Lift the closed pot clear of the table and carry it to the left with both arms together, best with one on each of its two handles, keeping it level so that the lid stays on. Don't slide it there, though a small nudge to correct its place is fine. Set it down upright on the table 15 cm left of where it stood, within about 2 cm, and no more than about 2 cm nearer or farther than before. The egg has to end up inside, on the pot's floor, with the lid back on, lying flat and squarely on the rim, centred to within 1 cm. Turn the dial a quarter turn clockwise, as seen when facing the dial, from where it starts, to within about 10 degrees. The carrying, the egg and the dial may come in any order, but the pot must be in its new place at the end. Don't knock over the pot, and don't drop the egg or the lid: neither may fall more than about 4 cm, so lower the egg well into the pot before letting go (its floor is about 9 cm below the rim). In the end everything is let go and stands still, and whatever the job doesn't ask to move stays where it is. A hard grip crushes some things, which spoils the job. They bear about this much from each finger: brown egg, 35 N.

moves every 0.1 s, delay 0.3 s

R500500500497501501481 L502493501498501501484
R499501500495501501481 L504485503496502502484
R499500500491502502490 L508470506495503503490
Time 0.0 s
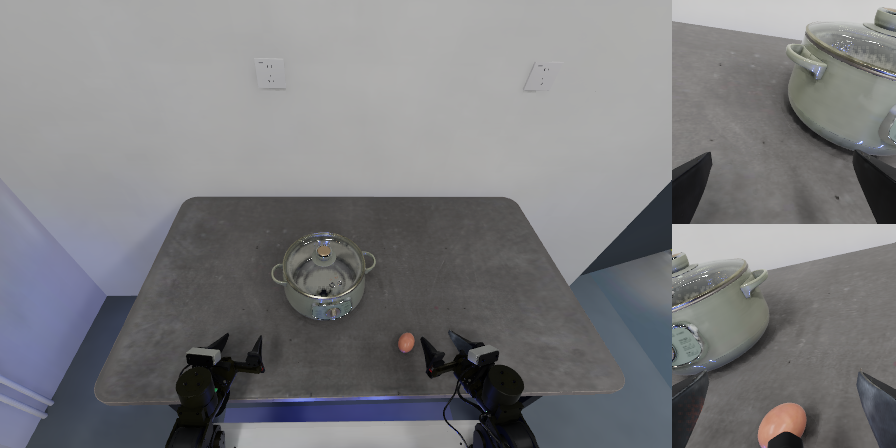C545 R567688343458521588588533534089 L449691342522527594596479484089

R500495500490503503500 L510462509494504504500
R500494500490504503500 L509463510494504504500
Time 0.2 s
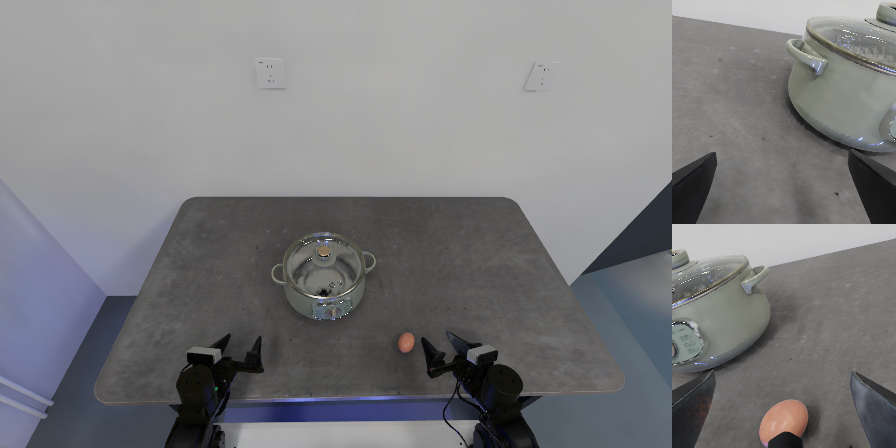C545 R566689343458524588588534533076 L449691342522530593596478484079

R500496500489504503500 L510467512493504505500
R500496500489504503500 L512468513491505506500
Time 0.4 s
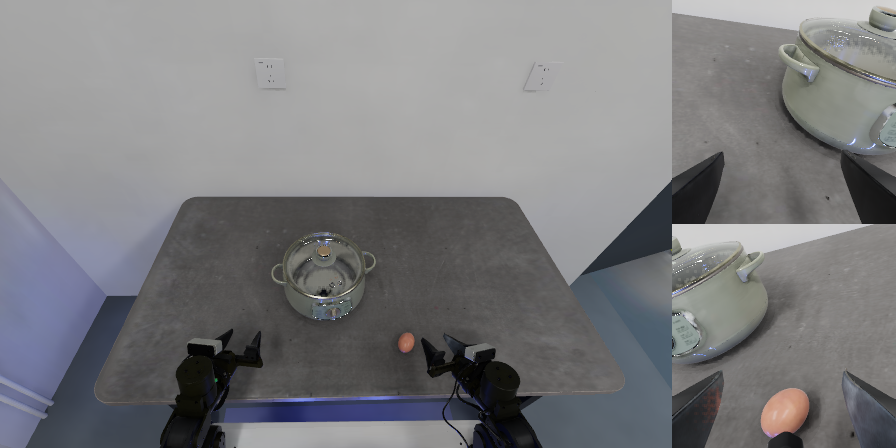C545 R566690342458529586588536530070 L451685343524534591596479483073

R499495500489504504500 L513467515491505506500
R499496501488505503500 L515471518491505506500
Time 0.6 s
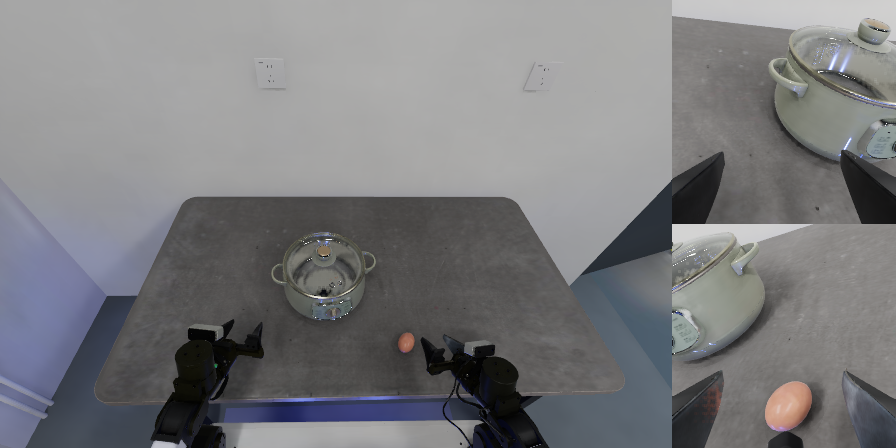C545 R565690342459535584588540526070 L453678345525538589596480481073

R499496501488505503500 L517476522491506506500
R500496501488505503500 L517478523492506507500
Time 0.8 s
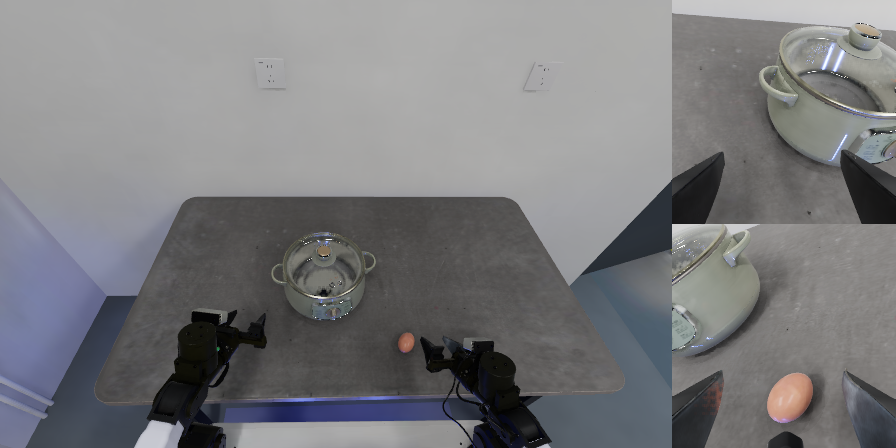C545 R565691342460542582588543521070 L455672348527545585596482479073

R499496502488505502500 L519481525493506507500
R498497502488505502500 L521485526493506507500
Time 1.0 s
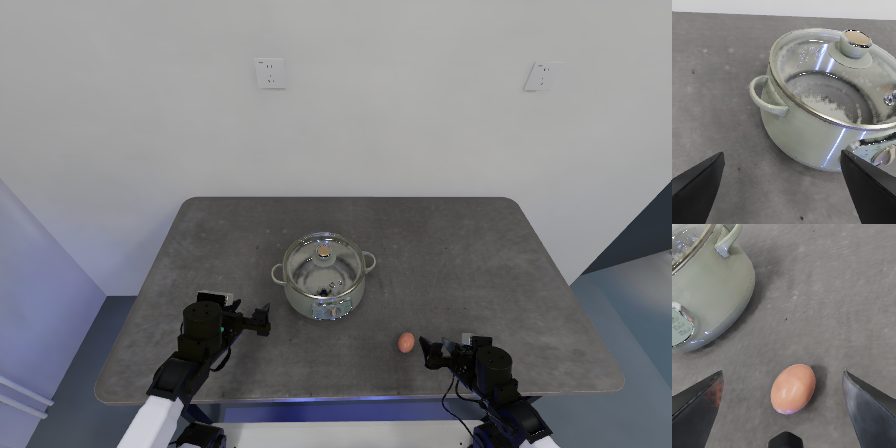C545 R564691342461547580588545517070 L457668350528549583596483478073

R499497502489505501500 L523488528492505507500
R500496502494504501500 L514492517495503505500
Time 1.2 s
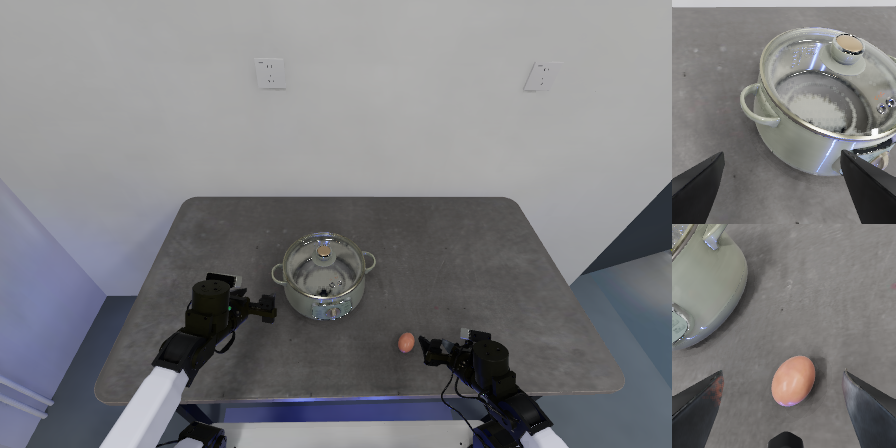C545 R564691341463555575588547509070 L461663356529556578596485475073

R500496503493504500500 L515496517496504505500
R499497503491505500500 L521498521495505506500
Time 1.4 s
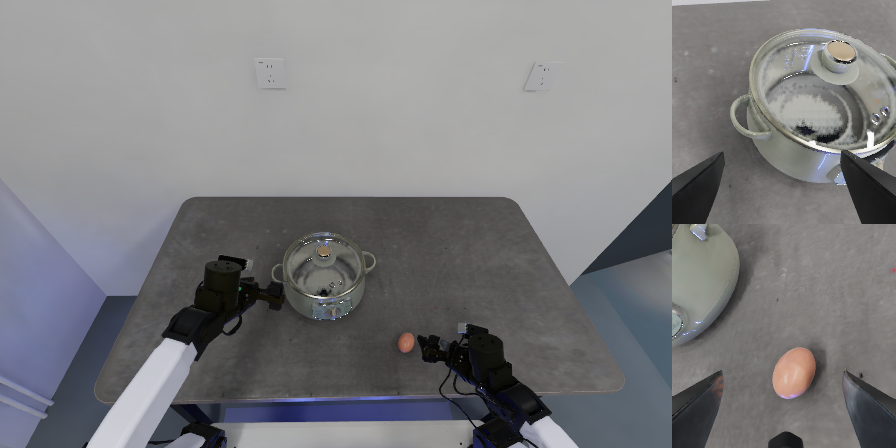C545 R564692341465561571588548503070 L465660362530561573595488472073

R498497504489506500500 L528499528494506506500
R498498504489506499500 L527503526493506507500
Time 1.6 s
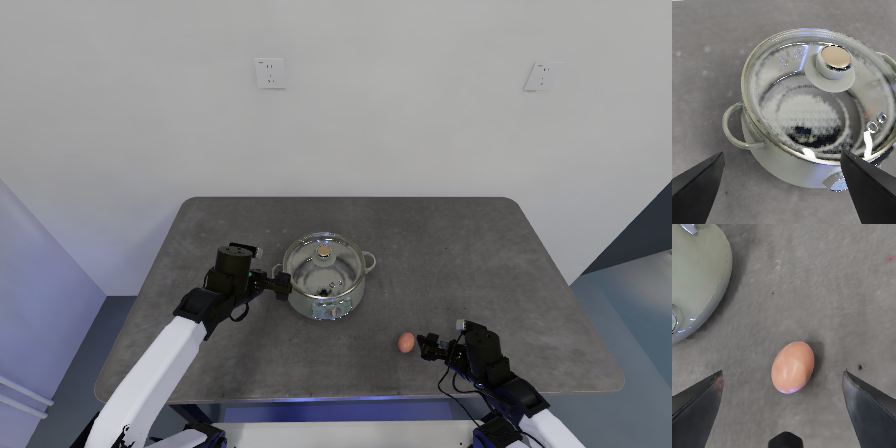C545 R563692341466564568588548499070 L468659365529565571595489471073

R497498504489507498500 L527505525494506507500
R497499504489507497500 L528508524494506507500
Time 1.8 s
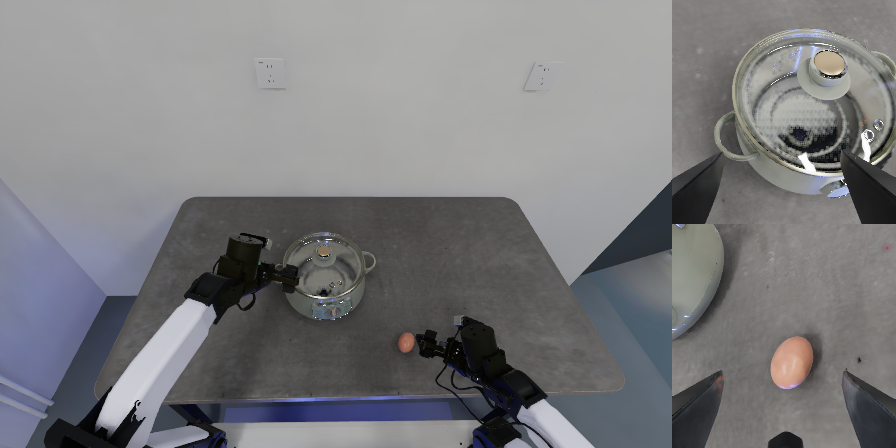C545 R563693341468569564588547494070 L472659370529568567594491468073

R500498504493505498500 L518505515496504505500
R500499504493505498500 L518507514497504505500
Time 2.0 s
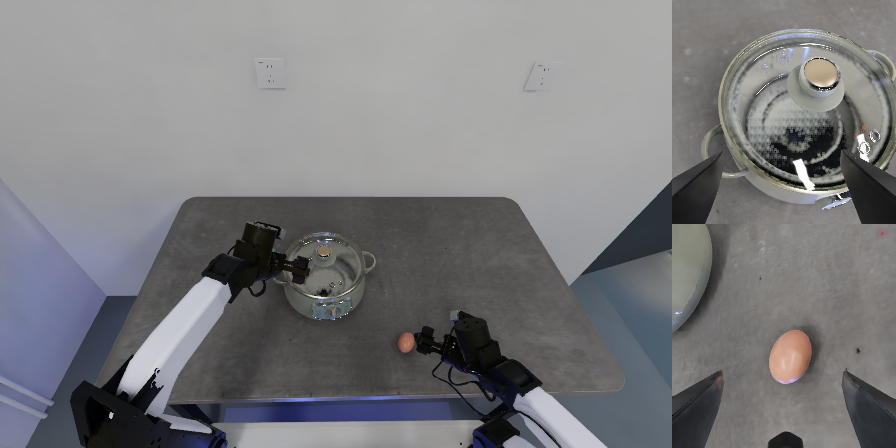C545 R562693342471575560588545487070 L477659375529572563593493465073

R498499505491506497500 L523508519496505506500
R496500505491507496500 L528511522495506506500
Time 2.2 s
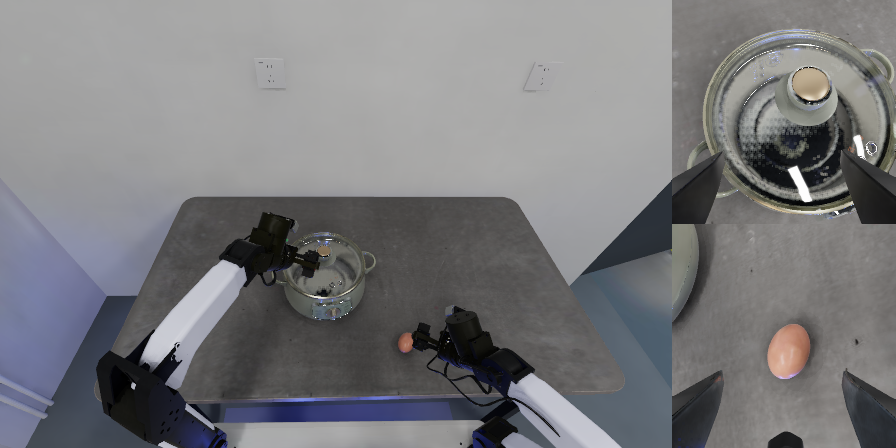C545 R561694342474580555589542482070 L482661380528576559592495462073

R499498504495505497500 L516509512496503505500
R498500505493506495500 L512506508498502504500
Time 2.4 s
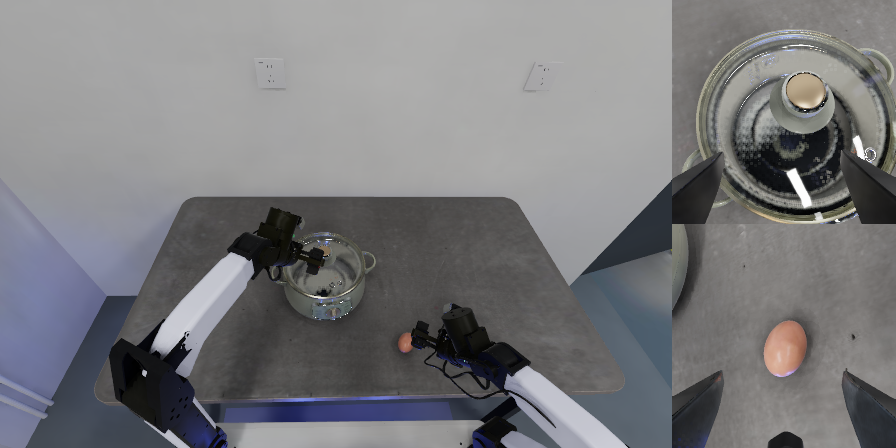C545 R561695342477583551589539477070 L485661382527578557592496461073

R495503507489508492500 L513505510498503504500
R497502505492507494500 L511506508498503503500
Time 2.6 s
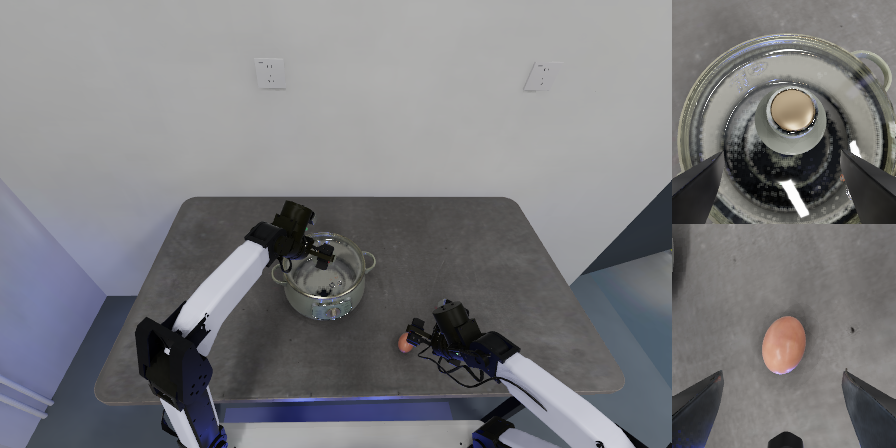C545 R560696343480586546589535473070 L490664386527580553591498458073

R498503504492507493500 L505505503
R496504505491507491500 L502501501
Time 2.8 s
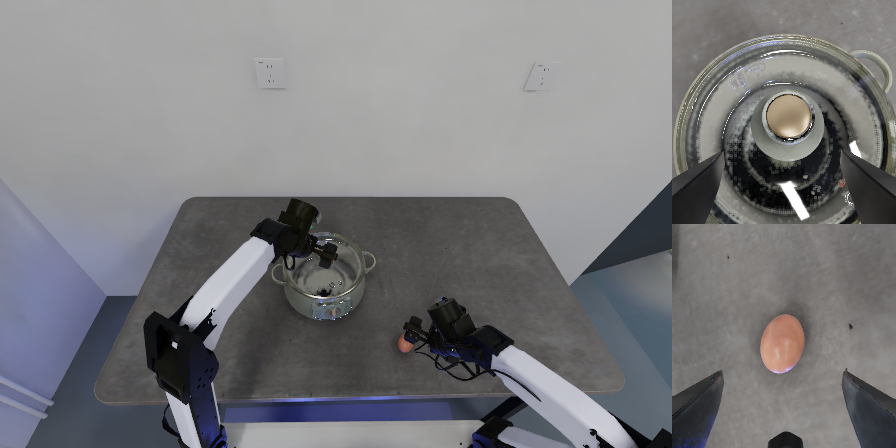C545 R559696343484589542590530468070 L492664388526581552590499457073

R496504506492507492500 L502501501
R498503504494506493500 L502502501
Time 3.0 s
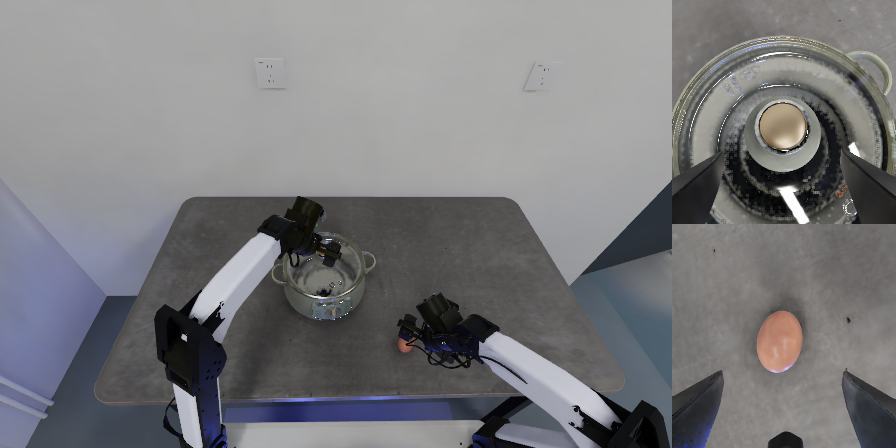C545 R558698344490592537590524464070 L493665389525583550590500456073

R498502504495506494500 L502501501
R498502504495505493500 L502501501
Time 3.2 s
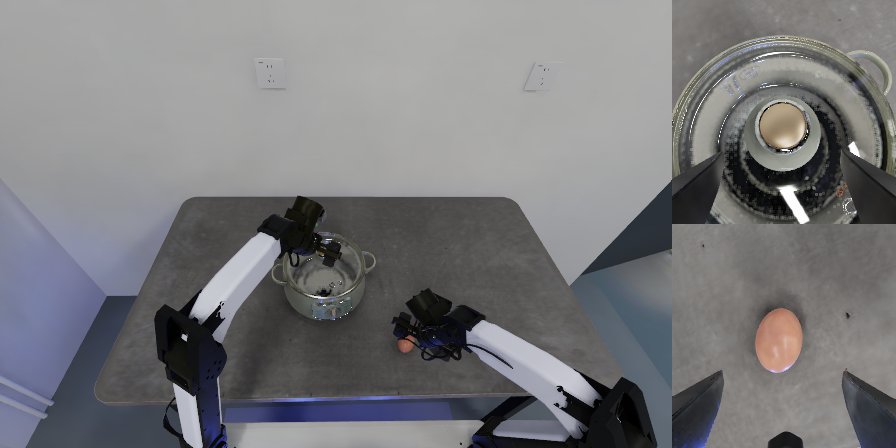C545 R556699344496595531590517459070 L493665389525583550590500456073

R498502505495505493500 L502502501
R500500504497504495500 L502501501
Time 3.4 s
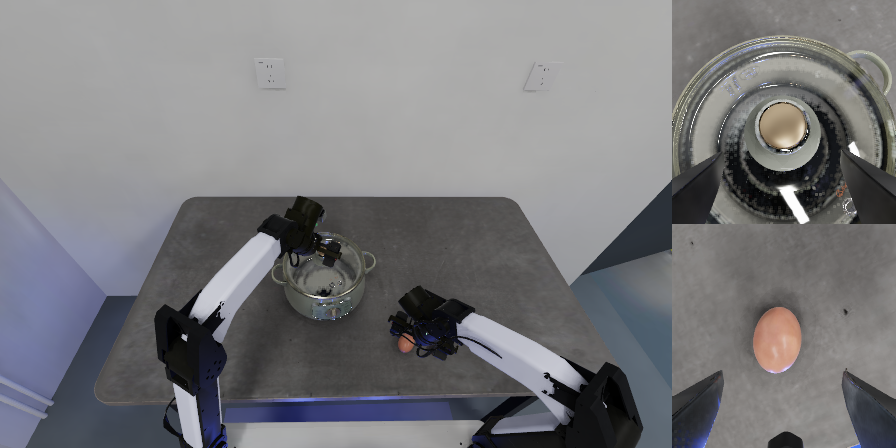C545 R555700345500596527589512456070 L493665389525583550590500456073

R500500503497504495500 L502501501
R499500503497504494500 L502502501
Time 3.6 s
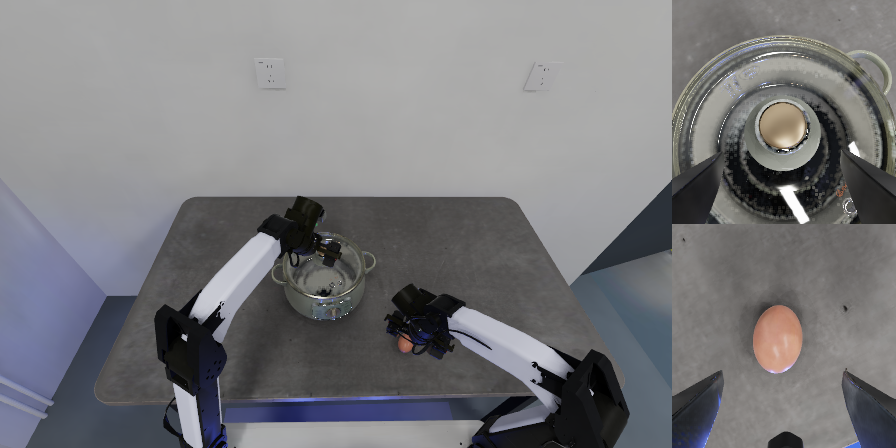C545 R555701345504597524588507454070 L493665389525583550590500456073

R500500503498503496500 L502501501
R502499502499502497500 L502501501
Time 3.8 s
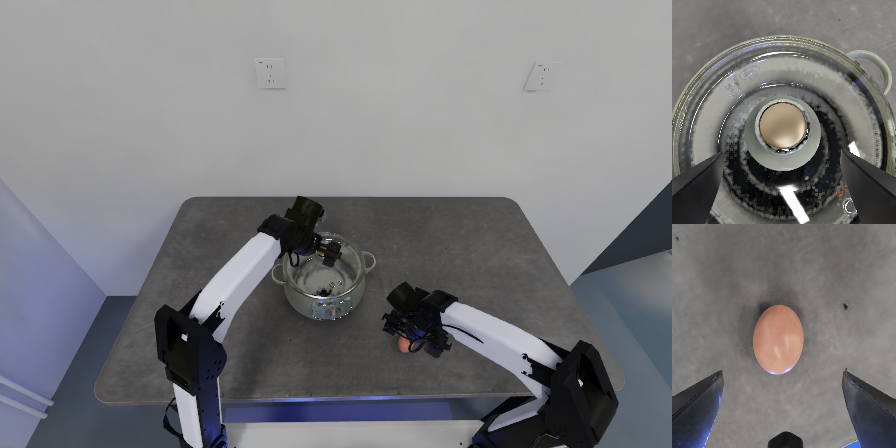C545 R554702345507598521588504452070 L493665389525583550590500456073

R502497503 L502501501
R502497503 L502501501
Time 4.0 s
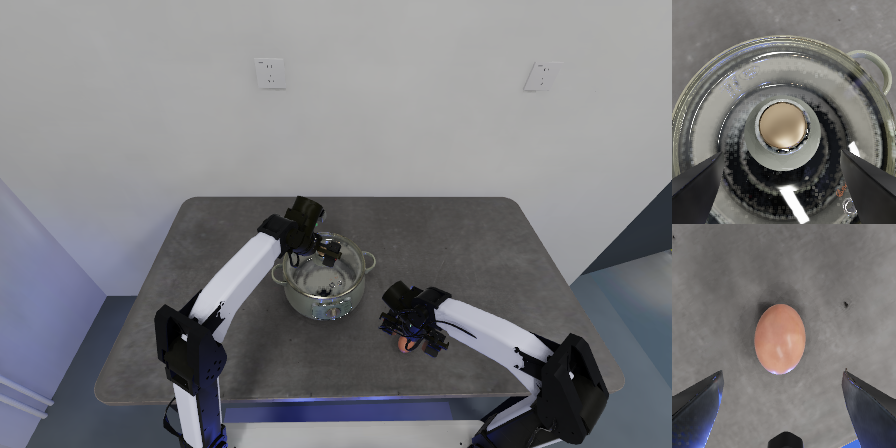C545 R553702346510598519587501451070 L493665389525583550590500456073

R502497503 L502501501
R503498503 L502501502
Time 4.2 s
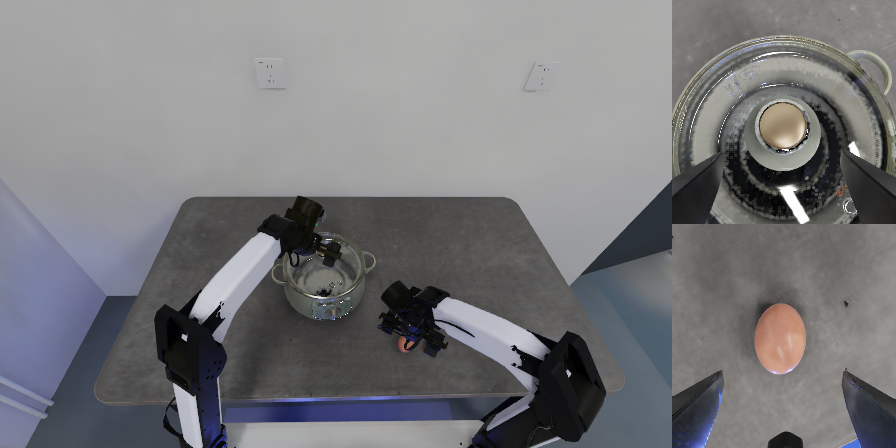C545 R553702346510598518587500451070 L493665389525583550590500456073

R502498503 L502502502
R502498503 L501502501
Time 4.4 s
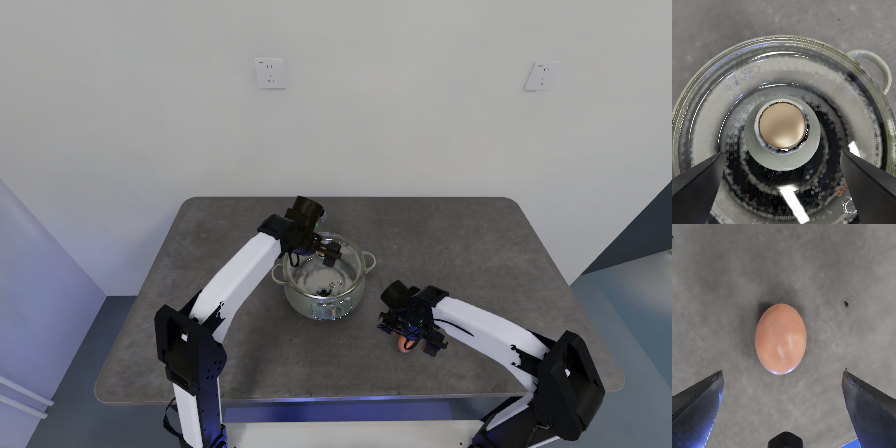C545 R553702346510598518587500451070 L493665389525583550590500456073

R503498502 L501501501
R503497502 L501501501
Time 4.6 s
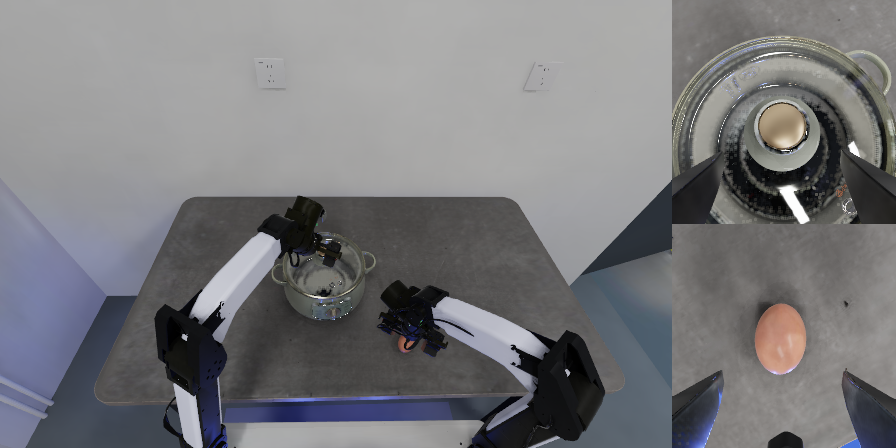C545 R553702346510598518587500451070 L493665389525583550590500456073

R503497502 L501502501
R502497503 L501501501
R502497503 L501501501
R503506505 L503508505
R503514507 L505515509
R505526509500502499500 L508525515
R505532511 L510530518
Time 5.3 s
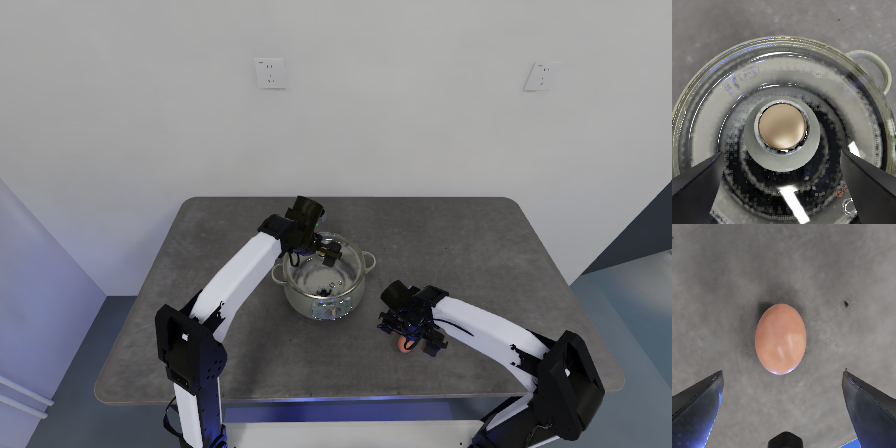C545 R553703346511598518587500451070 L493665389525583550590500456073

R503524509 L508522515
R501516508 L506515512
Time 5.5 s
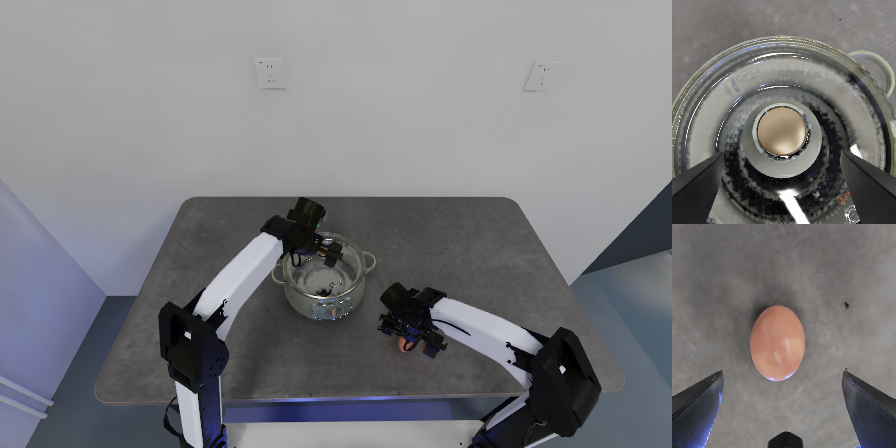C545 R554706346511598517587499450070 L494668391525583550590500456073

R501513507 L505512511
R502509505500501499464 L503510508500500500460
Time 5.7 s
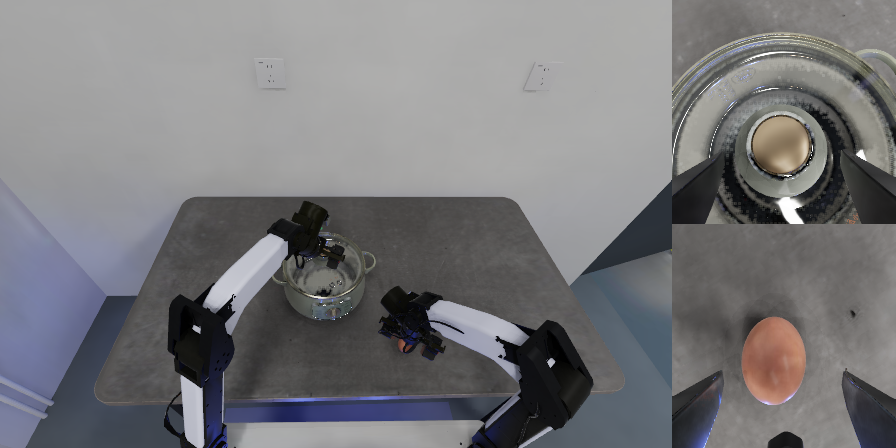C545 R555713347512598517586498449070 L496674393525583550590500455073

R501503503500500500464 L502506504500500500460
R501500503501500500477 L501502502500500500471
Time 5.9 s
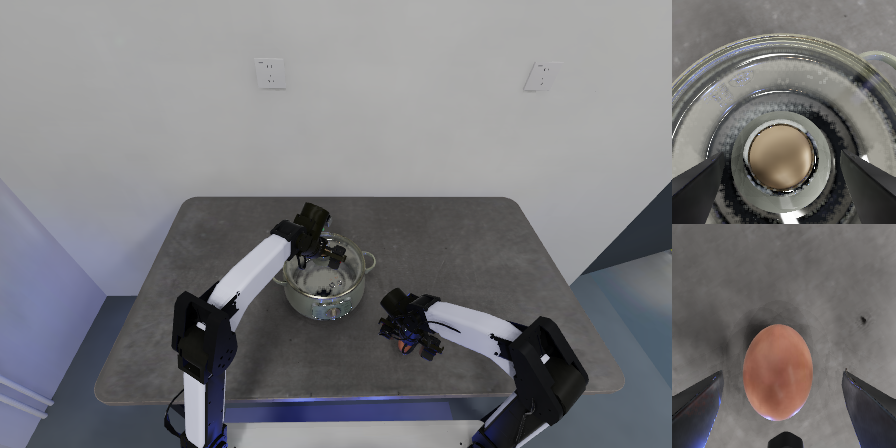C545 R555715348511598518586499449070 L496676395525583550590500456073

R501499502500501499493 L501502502500500500486
R501499502500501499493 L501502502500500500486
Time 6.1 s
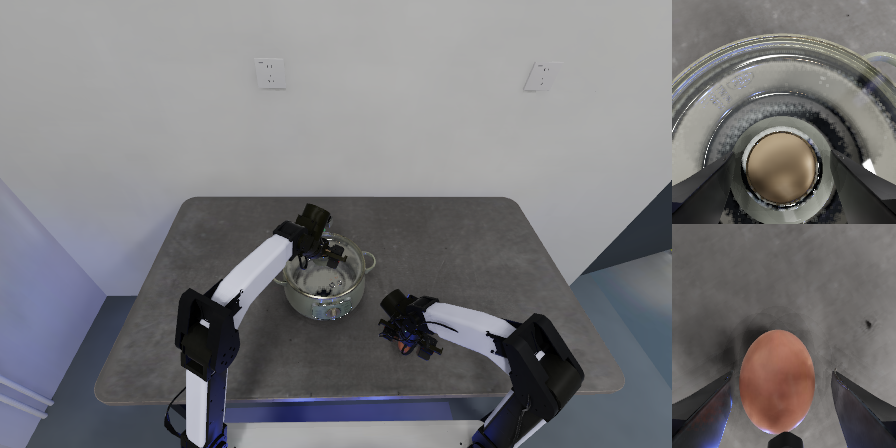C545 R555717349511598517586499449049 L497677396525583550590500456052

R501499502500501499493 L501502502500500500486
R501499502 L501502502
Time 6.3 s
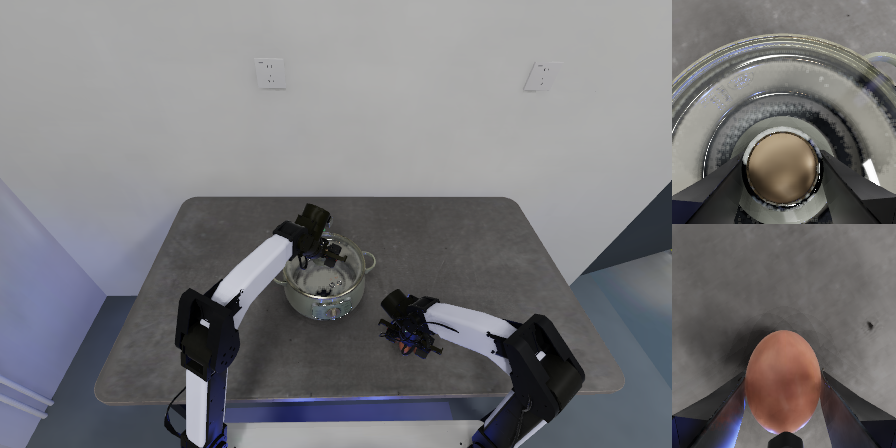C545 R555717349511598518586500449042 L497677396525583550590500456045

R501499502 L501502502
R501491502 L501502502
R501482502500500499490 L501502501
R501471502502494499490
R501466501504489499490
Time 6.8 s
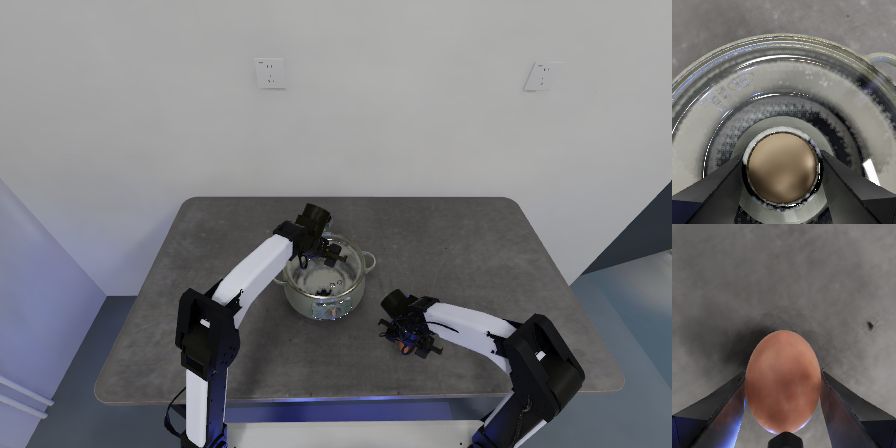C545 R555717349511598518586499449042 L497677396525583550590500456045

R501469501504488499490
R502475501503489499490
